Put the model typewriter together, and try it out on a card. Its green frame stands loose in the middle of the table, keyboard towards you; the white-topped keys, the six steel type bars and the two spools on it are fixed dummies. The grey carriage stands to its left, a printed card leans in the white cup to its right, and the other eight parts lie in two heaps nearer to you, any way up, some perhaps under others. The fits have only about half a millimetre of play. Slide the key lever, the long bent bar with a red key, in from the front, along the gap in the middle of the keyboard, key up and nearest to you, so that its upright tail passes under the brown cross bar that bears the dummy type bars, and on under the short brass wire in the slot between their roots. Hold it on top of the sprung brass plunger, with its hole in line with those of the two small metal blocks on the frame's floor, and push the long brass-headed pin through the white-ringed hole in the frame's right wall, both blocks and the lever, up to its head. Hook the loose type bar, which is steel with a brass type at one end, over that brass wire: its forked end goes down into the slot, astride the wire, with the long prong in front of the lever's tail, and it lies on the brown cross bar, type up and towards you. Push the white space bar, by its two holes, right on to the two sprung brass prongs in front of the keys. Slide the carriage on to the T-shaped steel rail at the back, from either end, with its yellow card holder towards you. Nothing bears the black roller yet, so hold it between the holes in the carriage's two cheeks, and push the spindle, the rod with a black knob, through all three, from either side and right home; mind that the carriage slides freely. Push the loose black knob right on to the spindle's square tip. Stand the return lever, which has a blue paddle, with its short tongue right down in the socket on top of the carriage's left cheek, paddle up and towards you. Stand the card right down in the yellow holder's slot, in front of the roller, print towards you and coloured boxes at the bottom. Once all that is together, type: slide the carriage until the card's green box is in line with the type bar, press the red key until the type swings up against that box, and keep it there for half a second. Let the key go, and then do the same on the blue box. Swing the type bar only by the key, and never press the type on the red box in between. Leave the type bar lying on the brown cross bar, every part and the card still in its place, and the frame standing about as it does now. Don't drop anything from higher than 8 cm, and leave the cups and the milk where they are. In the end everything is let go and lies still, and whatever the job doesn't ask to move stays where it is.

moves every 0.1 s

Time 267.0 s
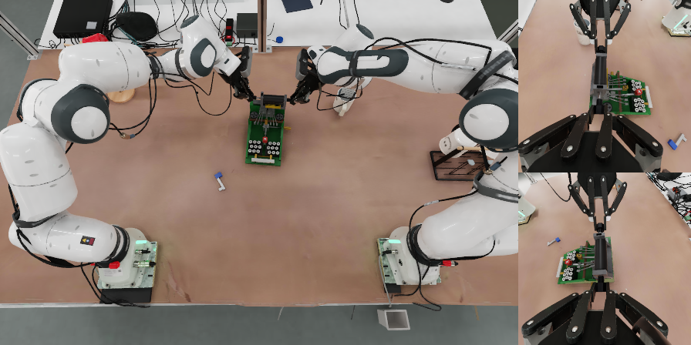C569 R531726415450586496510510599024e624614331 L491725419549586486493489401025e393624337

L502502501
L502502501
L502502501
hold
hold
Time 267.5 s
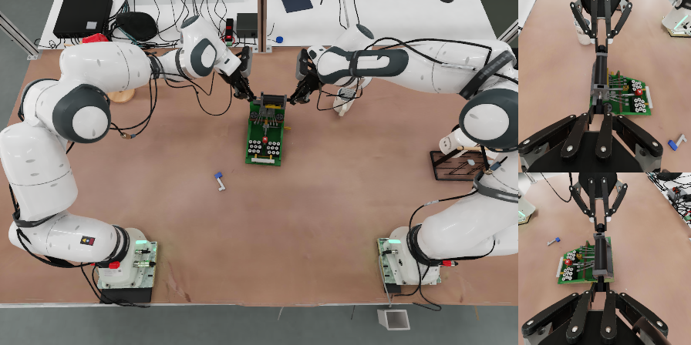C569 R531726416450587496510510599024e624614331 L491726419549586486493488401025e394624337

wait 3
L502499500
L503499500
L504499500
L505499500
L506499500
L507499500
L508499499
L510500499
R498500499 L511500499
R498500499 L512500499
R498500499 L513500499
R497500499 L500500500
R497500499
R497500499
R497500499
R497500499
R497500499
R497500499
R497500499 L500499500
R497500499
R497500499 L500498500
R497500499 L501498500
R497500499 L501498500
R497500499 L502499500
R497500499 L503499500
R497500499 L504499499
R497500499 L506500499
R497500499 L507500499
R497500499 L509500499
R497500499 L511500499
R497500499 L513500499
R497500499 L514500499
R497500499 L515500499
R497500499 L517500498
R497500499 L518500498
R497500500 L518499499
R496500500 L519499498
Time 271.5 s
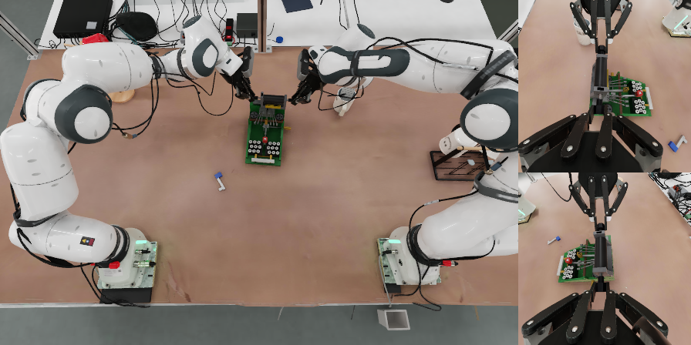C569 R532726415451587496510510599024e624614331 L492726419548586486493488401025e394625337

R496500500 L518500498
R496500500 L518500498
R495500500 L518500498
R495500500 L518500498
R495500500 L518500498
R495499500 L518500498
R495499500 L518500498
R495499500 L518500498
R495499500 L518500498
R495499500 L518500498
R495499500 L519500498
R495499500 L521500498
R495499500 L522500498
R495499500 L523500498
R494499500 L523500498
R494499500 L522500498
R493499500 L522500498
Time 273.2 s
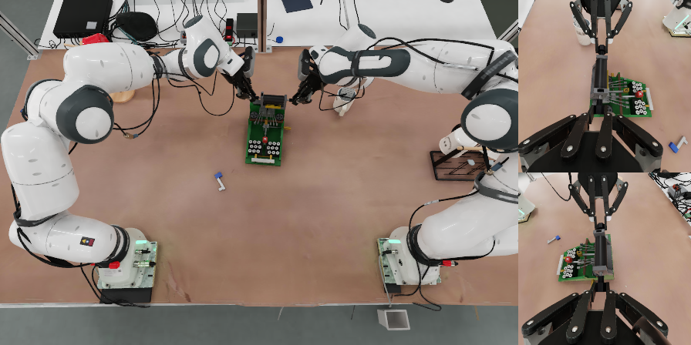C569 R533726415451587496510510599024e624613330 L493726419548587486493488401025e395625337

R492500500 L522500498
R492500500 L522500498
R492500500 L522500498
R492500500 L522500498
R492500500 L523500498
R492500500 L523500498
R492500500 L523500497
R492500500 L523500497
R492500500 L523500497
R492500500 L523500498
R492500500 L524500498
R492500500 L524499498
R491500500 L524499498
R491500500 L524499497
R491500500 L524499497
R491500500 L523499497
R491500500 L523499496
R491500500 L524499496
R491500500 L524500496
R491500500 L524500496
R491500500 L524500496
R491500500 L524501497
R491500500 L524501497
R491500500 L524501498
R491500500 L524500498
R491500500 L524500498
R491500500 L524500498
R491500500 L524499498
R491500500 L524499498
R491500500 L524498498
R491500500 L524498498
R491500500 L524498498
R491500500 L524497497
R491500500 L524497497
R491500500 L524497497
R491500500 L524497496
R491500500 L524497496
R490500500 L524497495
R490500500 L524498495
R490500500 L524498495
R490500500 L524498494
R490500500 L524499494
R490500500 L525499494
R490500500 L525500494
R490500500 L525500494
R490499500 L525500495
R490499500 L525501495
R490499500 L525501495
R490499500 L525501496
R490499500 L525501496
R490499500 L526501497
R490499500 L526501497
R490500500 L525501497
R490500500 L525501498
R490500500 L525500498
R490499500 L525500498
R490500500 L525499498
R490500500 L525499498
R490500500 L524498498
R490499500 L524498498
R490500500 L524498498
R490500500 L524497498
R490500500 L524497497
R490499500 L524497497
R490500500 L524497497
R490500500 L524497496
R490500500 L524497496
R490499500 L525500498
R490500500 L525500498
R490499500 L526500498
R490500500 L526500498
R490500500 L526500498
R490499500 L526500498
R490500500 L526500498
R490500500 L527500498
R489499501 L527500498
R489500501 L527500498
R489500501 L527500498
R489499501 L527500498
R489499501 L527500498
R489499501 L527500498
R489500500 L527500498
R489500500 L526500498
R489500500 L526500498
R489500500 L527500498
R489500500 L527499497
R489500501 L527499497
R489500501 L527499497
R489500501 L500500500500500500490
R489499501
R489500500 L499500500
R489500500
R489500501
R489500501
R489500501
R489500501
R489500501
R489500501
R489500501
R489500501
R489500501 L499500499
R489500501 L498499499
R489500501 L497499499
R489500501 L496499499501500499490
R489500501 L495499499
R490500501 L494499499
R490500500 L495499499
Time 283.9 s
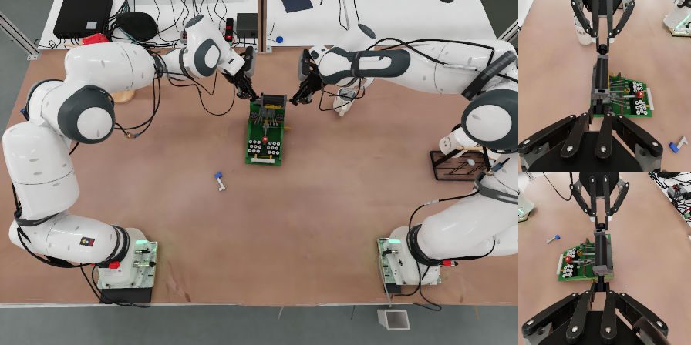C569 R533726415451587497510509599024e624613330 L493726419548587486493488401025e395626338

R491500500 L496499497
R493500501 L498498496
R494500501 L499498495
R495500501 L499497495
R495500501 L499497495
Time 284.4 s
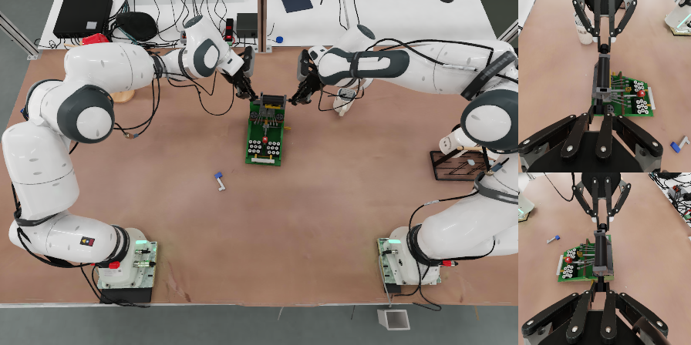C569 R532726415451587497510509599024e624613330 L492727420548587487493489401025e395626338

R495500501 L499497495
R495500501 L499497495
R495500501 L499497495
R495500501 L500497495
R495500501 L500497496
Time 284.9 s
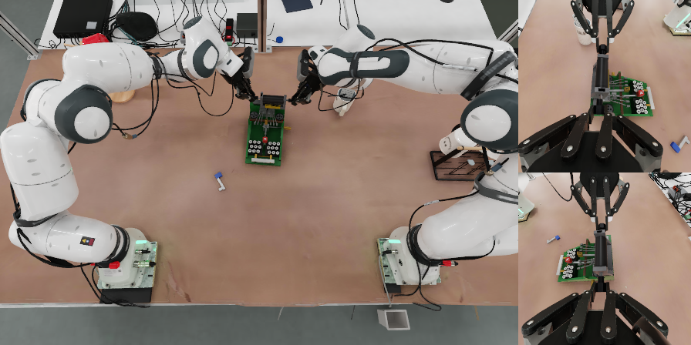C569 R532726415451587497510509599024e624613330 L492726419548587487493489401025e394625337

R495500501 L500498498
R495500501
R495500501
R495500501
R495500501
R495500501 L500499501500499499490
R495500501
R495500501
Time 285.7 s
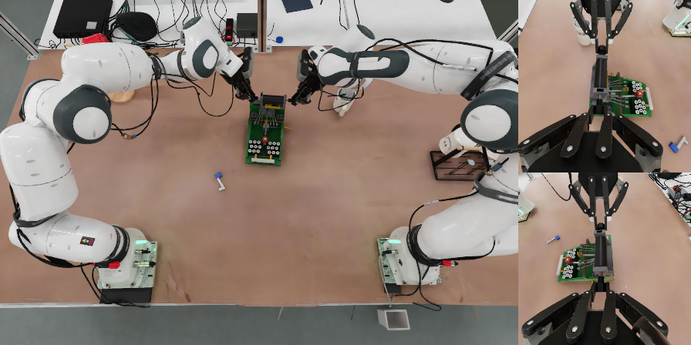C569 R532726415451587497510509599024e624613330 L492726418549586487493489401025e394624337

R496500501
R496500501
R496500501
R496500501
R496500501
R496500501
R496500501
R496500501
R496500501
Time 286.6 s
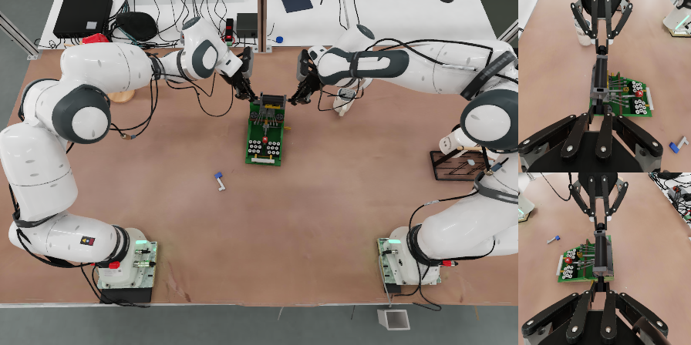C569 R532726415451587497510509599024e624613330 L492726418549586487493489401025e394624337

R496500501
R497500501
R497500501 L502500501
R497500501 L503500501
R497500501 L504500501
R497500501 L506500501
R497500501 L507500501
R497500501 L509500500
R497500501 L511500500
R497500501 L512500500
R497500501 L514500500
R497500501 L515500500
R497500501 L516500500
R497500501 L518500500
R497500501 L519500499
R496500501 L519500499
R496500501 L519500499
R496500501 L500500500
R496500501
R496500501
R496500500
R496500501
R496500501
R496500501 L500501500
R497500501 L500501501
R497500501 L501501501
R497500501 L501502501
R497500501 L502502501
R497500501 L502502501
R497500501 L503501500
R497500501 L504501500
R497500501 L505501500
R497500501 L507501500
R497500501 L509501500
R497500501 L510501499
R497500501 L512501499
R497500501 L513501499
R497500501 L515501499
R497500501 L516501499
R497500501 L517501499
R497500501 L519501499
R497500501 L519501499
R497500501 L519501499
R496500501 L519501498
R496500501 L519501498
R496500501 L519501498
R496500501 L519501498
R496500501 L519501498
R496500501 L519501498
R496500500 L519501498
R496500500 L519501498
R496500500 L518501498
R496500500 L518501499
R496500500 L516501499
R496500500 L514501499
R496500501 L512501499
R496500501 L510501499
R496500500 L508501499
R496500500 L506501500
R496500500 L503501500
R496500500 L501500500
R496500501 L499500500
R496500501 L497500500
R496500500 L496500500
R496500500 L495501500
R497500500 L496501500
L496501500
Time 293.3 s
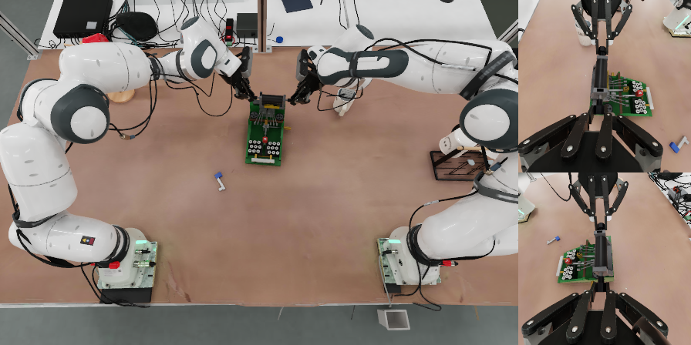C569 R531726415451587497510509599024e624614330 L491726419549586488493489401025e393624337

L497501500
hold
hold
hold
L499501500
L499501500500501501490
L500501500
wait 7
L501501500
L501502500
L501502500
L502503500
L502503500
L502503500
L503503500
L504502500
L505502500
L506502499
L508502499
L510502499
L511502499
L513502499
L514502499
L515502499
L516502499
L517502499
L518502499
L518502499
L518502499
L518502499
L518502499
L518502499
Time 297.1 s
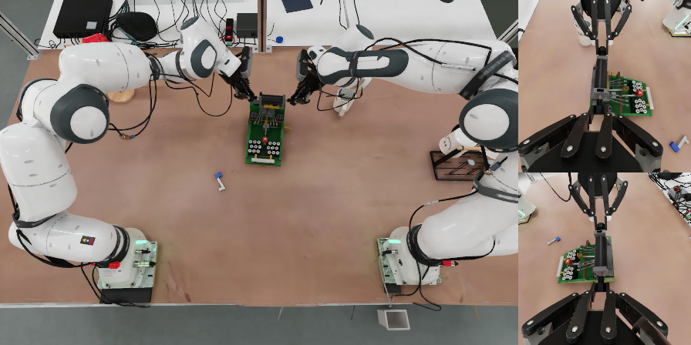C569 R531726415450587496510510599024e624614331 L491725419549586488493490401025e393624337

L518502499
L517502499
L517502499
L517502499
L516502499
L516502499
L513502499
L511502500
L508502500
L505502500
L502502500
L499502500
L496502501
L493502501
L490502501
L486502501
L483502501
R502500500 L480502502
R504500501 L479502502
